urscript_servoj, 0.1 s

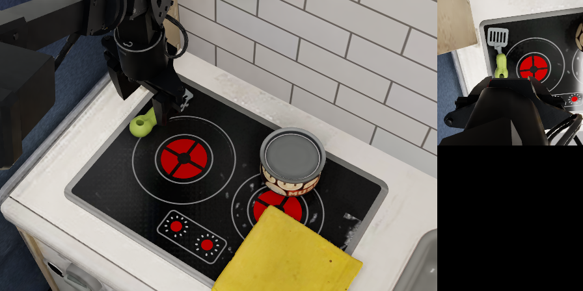R joints 17 20 14 1 52 22, 330 99 74, 2 1 -100, -10 -99 -1, 46. Camera 30 -191 635, 44 30 -84, 56 -83 0
servoj([0.2920, 0.3553, 0.2510, 0.0095, 0.9074, 0.3805])
rq_move(45)

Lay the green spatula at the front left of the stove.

servoj([0.3021, 0.3916, 0.2180, 0.0146, 0.9214, 0.3925])
rq_move(47)
